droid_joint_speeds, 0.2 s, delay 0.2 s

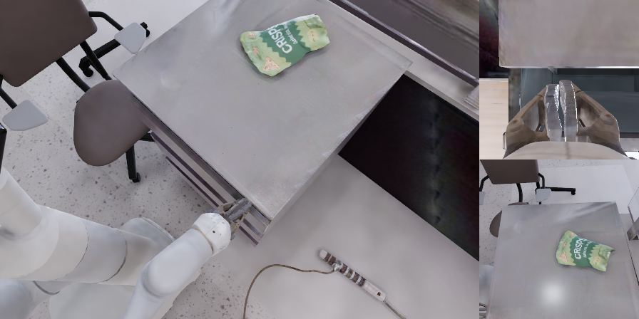R joints -106 39 107 125 -109 21 -103, 367 -228 -79, 91 -4 -42, 4 100 -1, 0. Camera 230 -327 676, 27 24 -93, 67 -74 0

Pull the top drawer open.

[0.49, 0.25, -0.13, -0.13, -0.16, 0.39, 0.00, 1.00]
